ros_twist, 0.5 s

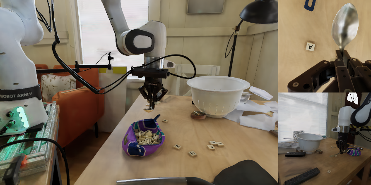R 492 -78 67, -1 0 -100, -72 70 1, 8. Camera 190 -650 307, 37 89 -26, 92 -38 1

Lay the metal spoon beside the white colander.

twist: {linear: {x: 0.000, y: 0.000, z: 0.000}, angular: {x: 0.00, y: 0.00, z: 0.00}}
gripper: {position: 0.000}
